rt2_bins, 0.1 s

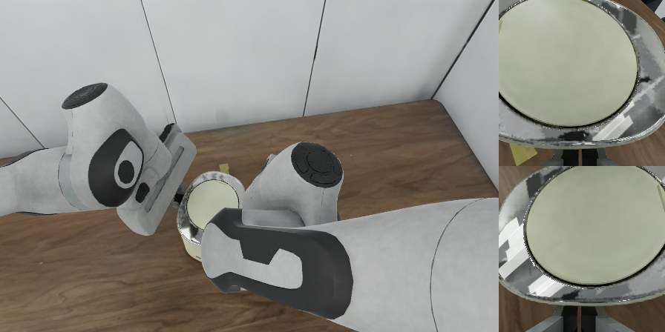R 392 -37 132, 17 29 -94, 86 -51 0, 3. L 468 88 133, -16 -29 -94, -86 50 -1, 2. Camera 134 3 752, 53 -9 -84, -18 -98 0

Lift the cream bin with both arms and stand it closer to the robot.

0 127 126 128 128 128 128 255 130 130 129 128 128 128 255
